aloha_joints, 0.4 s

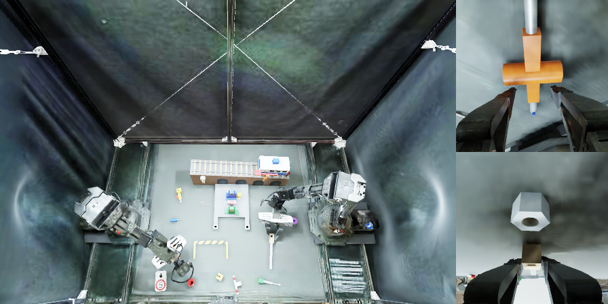R joints -19 10 49 55 54 35, -66 -194 21, -66 10 -74, -12 -99 -3, 20. L joints -33 4 40 4 59 10, -110 268 21, 19 19 -96, -70 72 0, 38. Camera -228 7 1228, 44 0 -90, 0 -100 0
[-0.572, 0.075, 0.704, 0.066, 1.030, 0.173, 0.60, -0.324, 0.179, 0.855, 0.961, 0.942, 0.612, 0.31]

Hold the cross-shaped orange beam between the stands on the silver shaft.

[-0.572, 0.075, 0.705, 0.065, 1.030, 0.173, 0.01, -0.317, 0.197, 0.867, 0.977, 0.940, 0.613, 0.10]
